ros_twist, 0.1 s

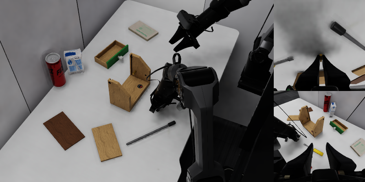R 299 -174 162, 55 55 -63, 71 -71 0, 34. L 269 23 15, 21 2 -98, 6 100 4, 8. Camera -14 731 1023, 30 -57 -77, -89 -46 0

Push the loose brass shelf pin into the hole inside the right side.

right_twist: {linear: {x: 0.000, y: 0.000, z: 0.000}, angular: {x: 0.00, y: 0.00, z: 0.00}}
right_gripper: {position: 0.035}
left_twist: {linear: {x: 0.000, y: 0.000, z: 0.000}, angular: {x: 0.00, y: 0.00, z: 0.00}}
left_gripper: {position: 0.000}
